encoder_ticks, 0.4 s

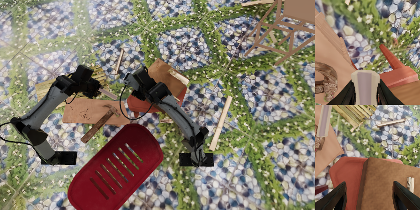R joints 42 115 125 -64 -4 -23, 368 -75 423, 38 45 -80, 88 -45 17, 59. L joints -33 117 114 -66 5 -95, 389 152 335, 25 -28 -93, 83 -43 35, 29. Camera 57 -181 1199, 27 0 -96, 1 -100 0
2528,3362,3473,1325,1998,1792,59,1672,3380,3343,1301,2109,962,29

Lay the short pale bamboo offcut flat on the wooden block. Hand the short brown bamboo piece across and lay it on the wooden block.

2616,3370,3440,1403,2101,1833,59,1672,3380,3343,1301,2109,962,0
